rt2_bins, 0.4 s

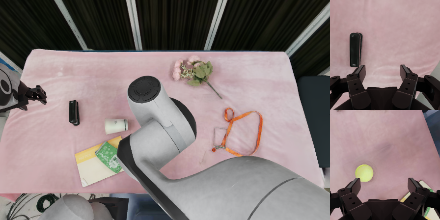R 327 16 194, -1 -6 -100, -93 37 -1, 85. L 412 507 178, -2 5 -100, -43 90 5, 62. Camera 152 -16 868, 36 2 -93, 6 -100 0

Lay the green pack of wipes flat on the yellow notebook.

0 127 130 128 128 128 127 0 128 128 128 128 128 128 69
